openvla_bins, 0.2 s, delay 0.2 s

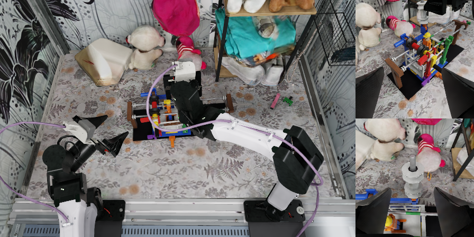R 10 -129 881, -12 -78 62, 99 -13 2, 66. L -200 22 816, 63 -72 31, 78 55 -30, 89. Camera 963, -3 -49 -87

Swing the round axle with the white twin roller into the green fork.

128 128 128 128 128 128 186 129 128 128 128 128 128 255
